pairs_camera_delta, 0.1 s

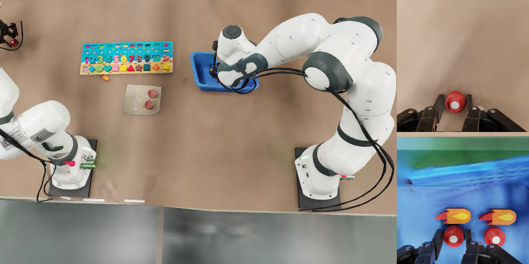R 115 -248 1308, 0 30 95, 100 4 -1, 37. L -931 -450 1381, 0 31 95, 82 -54 17, 35. Camera 1190, 0 -30 -95

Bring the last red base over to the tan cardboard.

R: position x=+0 y=-5 z=-15 rotation rx=-0.1 ry=+0.1 rz=+0.0 grip=+7 | L: position x=+0 y=+0 z=+0 rotation rx=+0.1 ry=+0.0 rz=+0.0 grip=-35
